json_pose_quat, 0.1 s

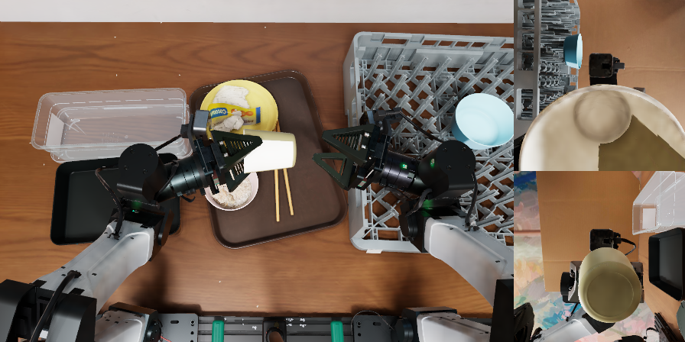R 302 -76 230, 31 95 0, -1 1 -100, 90. L 297 44 226, 36 -93 -1, 3 -1 100, 73. Camera 62 37 789, 34 0 -94, 1 -100 0
{"right": {"position": [0.302, -0.076, 0.230], "rotation": [0.700, -0.696, 0.117, -0.108], "gripper": 0.090}, "left": {"position": [0.297, 0.044, 0.226], "rotation": [0.692, 0.699, 0.138, 0.120], "gripper": 0.073}}

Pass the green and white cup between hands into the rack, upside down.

{"right": {"position": [0.302, -0.073, 0.231], "rotation": [0.701, -0.695, 0.114, -0.110]}, "left": {"position": [0.297, 0.044, 0.227], "rotation": [0.692, 0.698, 0.137, 0.121], "gripper": 0.033}}
